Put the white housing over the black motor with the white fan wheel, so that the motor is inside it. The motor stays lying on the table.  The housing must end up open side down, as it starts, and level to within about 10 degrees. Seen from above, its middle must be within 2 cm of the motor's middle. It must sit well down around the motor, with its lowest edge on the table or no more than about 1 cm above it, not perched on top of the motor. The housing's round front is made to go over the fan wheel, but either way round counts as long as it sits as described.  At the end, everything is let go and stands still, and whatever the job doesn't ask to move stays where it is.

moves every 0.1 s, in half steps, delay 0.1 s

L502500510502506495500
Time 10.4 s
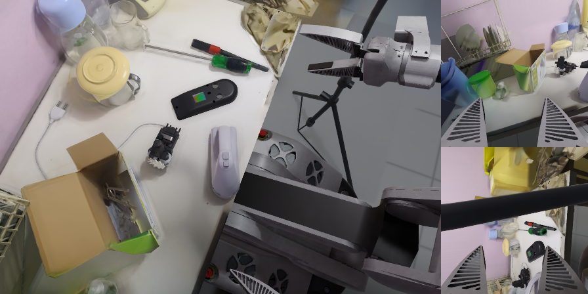C572 R541663356412533534533594492119e674633266 L495670230412536532543528586118e648628173

L503498518505512492500
L503492535510522488500
L505492547511528483500
L503488557511530483500
L501486559511532485500
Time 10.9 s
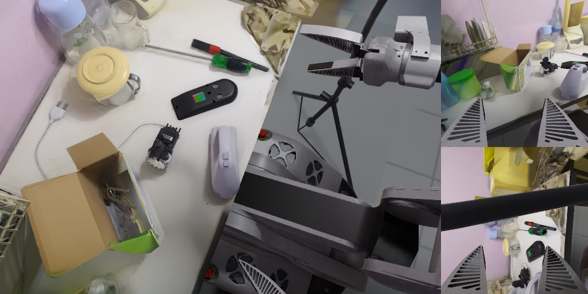C572 R541663356412533534533594492119e674633266 L497671236422543545557519580118e643633170

L500484562510534488500
L501488564506534487500
L500490568504536488500
L499490569503536490500
L497492570497536493500
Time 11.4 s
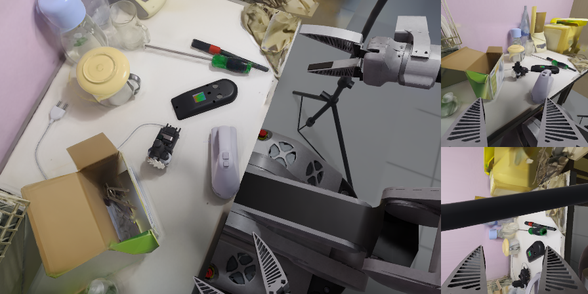C572 R541663356412533534533594492119e674633266 L500670253448549570581502558118e614649162

L498494574493536494500
L496494546496524500500
L494494545492520501500
L503500563487526499500
L497496548487520501500e383474491
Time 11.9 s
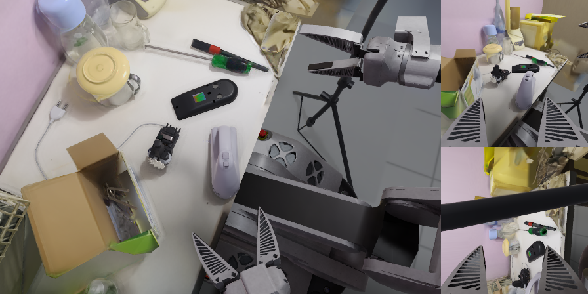C572 R541663356412533534533594492119e674633266 L500670267467554578592500539118e587651156

L490494547482518505500
L493504560476520505500
L484494542481514507500
L476490537478508509500e358360486
L483502551468510506500e321316515
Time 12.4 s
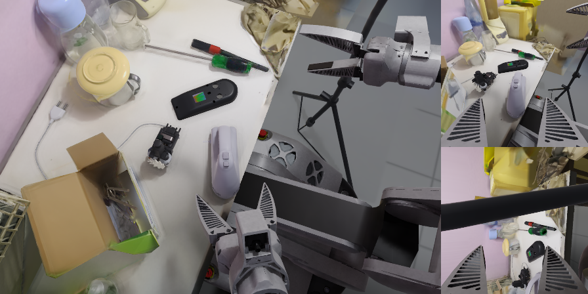C572 R541663356412533534533594492119e674633266 L502671283482565574598505519118e552639158

L477506556456510508500e286282563
L461500549449506513500e283266598
L445490523454498515500e324288595
L433484511453494518500e350298611
L426476509456492519500e378320617
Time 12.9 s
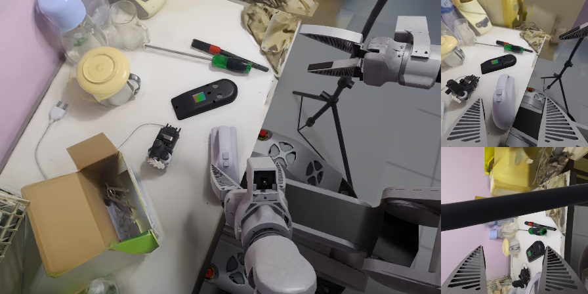C572 R541663356412533534533594492119e674633266 L509676296491576564600505508118e526618166

L431470511462494519500e408346617
L440464521473496519500e436374602
L451458523489498515500e470416556
L476470522495500508500
L493490516493500503500
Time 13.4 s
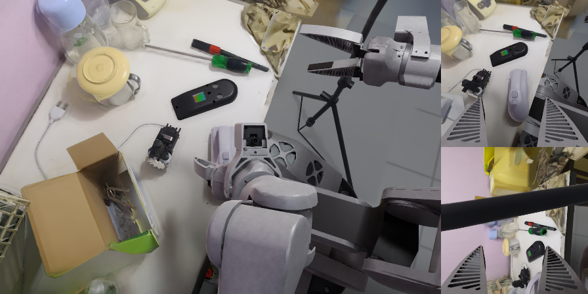C572 R541663356412533534533594492119e674633266 L500675298483588543598515508118e508591187

L496494519493500503500
L496494517493500503500e493442539
L496494517493498503500e495434538
L487482522495498504500
L491486516
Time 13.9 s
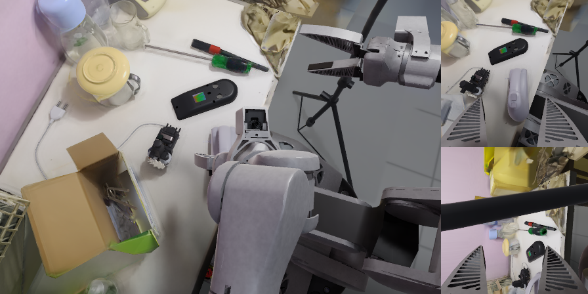C572 R541663356412533534533594492119e674633266 L500675301482592536598517507118e506580197

L496494506e502472510
Le503478503
L493490505
L495496504
L497498503
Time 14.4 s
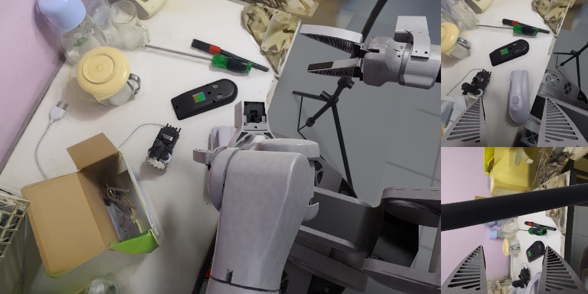C572 R541663356412533534533594492119e674633266 L499674302481592535598517507118e506576200

hold
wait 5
L498512511500500500485
L498526522500500500485
L501542532499500498476
L504546533499500498485e496496540
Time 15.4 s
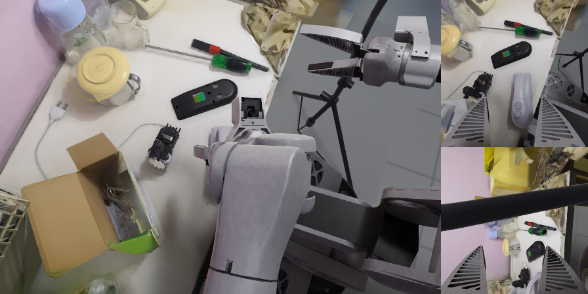C572 R541663356412533534533594492119e674633266 L498677305480591535598519508098e505577202

L504542528499500498493e499486537
L497512525
L498512518500500500485
L501518513500500500485
L502522510500502500492e502490516
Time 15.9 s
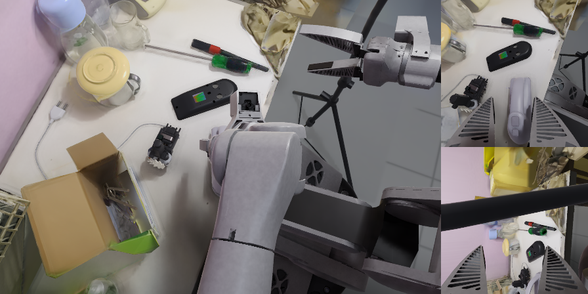C572 R541663356412533534533594492119e674633266 L497684310480592535598518508074e505577209

L505522507e501486515
L498504511
L499502509
L500508504499500498485
L500510504499500498485
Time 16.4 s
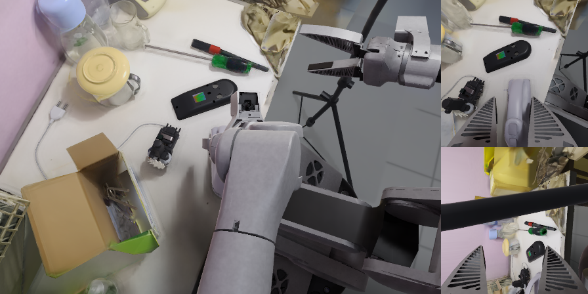C572 R541663356412533534533594492119e674633266 L498687312481592535598518507069e505576211

L501514504500500500492e502492510
L505516502e502492510
L500500506
L501498504500500500460
L503500501500500500460
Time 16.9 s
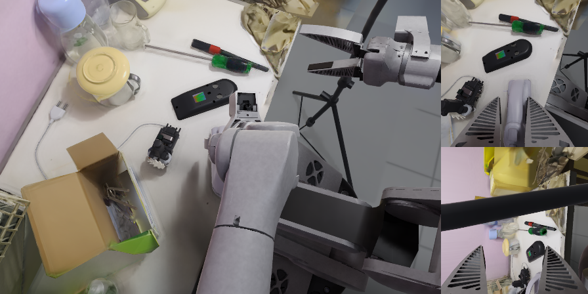C572 R541663356412533534533594492119e674633266 L497690313480592535598518507044e505575213

L504500500499500498465
L502500499499500498470
L502500499500500500470
L502500499500500500470
hold
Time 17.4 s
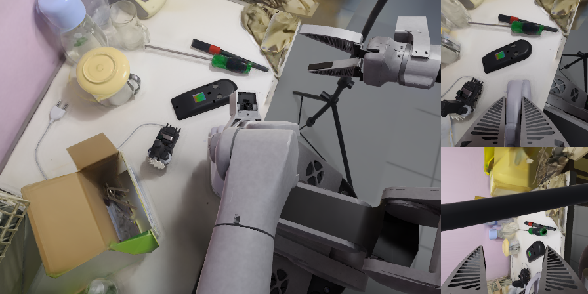C572 R541663356412533534533594492119e674633266 L498690313481592535598518507031e505574213

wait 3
L498482501
L494464502
L473438508500502500490
L457426512500506500490
L442418516501516504490
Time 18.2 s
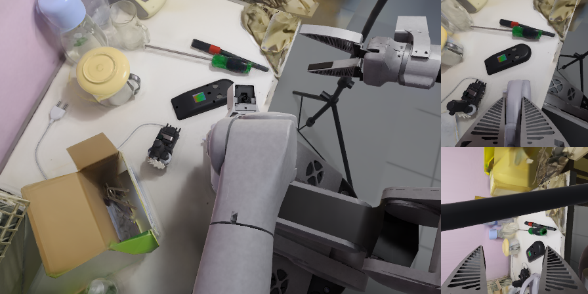C572 R541663356412533534533594492119e674633266 L496682313483592535599516506031e506570213

L444420515501524504490e518442497
L441428514499526503490e520438503
L431424522501526504490
L433446526503524501490
L441466520501520502490
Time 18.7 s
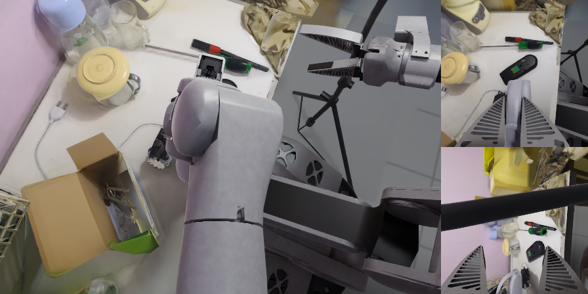C572 R541663356412533534533594492119e674633266 L483666317489592537598517487031e510559213

L451478519501516502490
L466482517501512502490
L471490513501510502490
L474494510501510502490
L476496509501508502490
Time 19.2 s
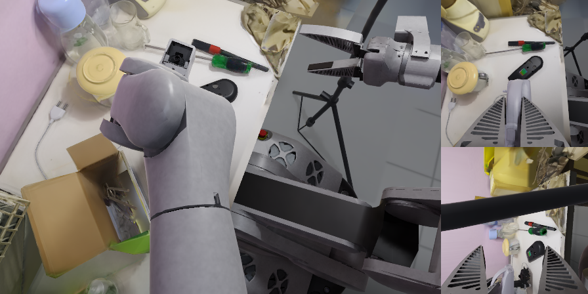C572 R541663356412533534533594492119e674633266 L472662321494592539595517473030e511556218

L479496508501506502490
L483498506
L484500504500504500490
L486502503500506500490
L488502502
